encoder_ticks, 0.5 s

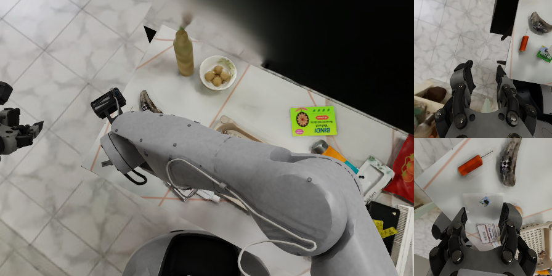R joints 13 -117 -41 -61 47 30 36, 370 206 79, 22 19 -96, 70 -72 2, 65. L joints 54 18 -26 -122 -5 10 -14, 345 443 161, 57 -5 -82, -9 -100 0, 41. Camera 218 22 888, 21 3 -98, 16 -99 0
2194,712,1577,1354,2586,2387,2452,65,2665,2257,1757,657,1987,2160,1891,41

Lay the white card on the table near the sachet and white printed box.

2014,712,1636,1478,2396,2395,2507,58,2665,2257,1757,657,1987,2160,1891,41
